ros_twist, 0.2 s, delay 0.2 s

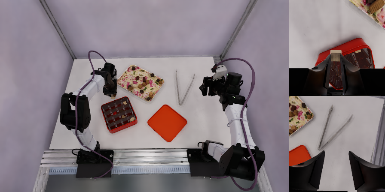R 330 -314 219, 83 23 -51, 26 -97 0, 61. L 361 228 91, 30 -2 -95, -6 -100 1, 24. Camera -158 17 966, 50 1 -87, -1 -100 -2

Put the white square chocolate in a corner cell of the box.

right_twist: {linear: {x: 0.000, y: 0.000, z: 0.000}, angular: {x: 0.00, y: 0.00, z: 0.00}}
right_gripper: {position: 0.060}
left_twist: {linear: {x: -0.089, y: 0.050, z: -0.004}, angular: {x: 0.00, y: -0.04, z: 0.42}}
left_gripper: {position: 0.014}
